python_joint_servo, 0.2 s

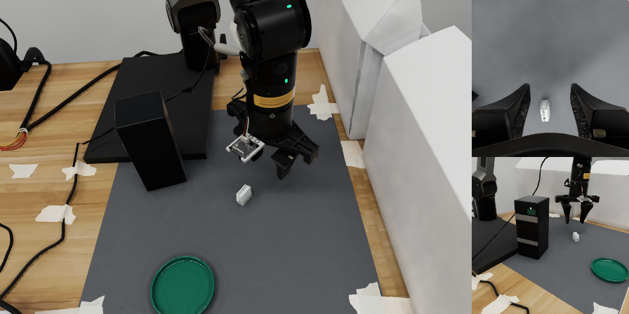R joints 23 109 -72 0 59 65, 323 136 53, -1 -1 -100, 67 74 -2, 46. Camera 642 126 450, -64 -8 -77, -2 100 -9
arm.servo_j([0.402, 1.901, -1.259, 0.001, 1.022, 1.142])
arm.gripper.move(0.046)

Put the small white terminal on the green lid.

arm.servo_j([0.326, 1.927, -1.309, -0.001, 1.046, 1.002])
arm.gripper.move(0.045)
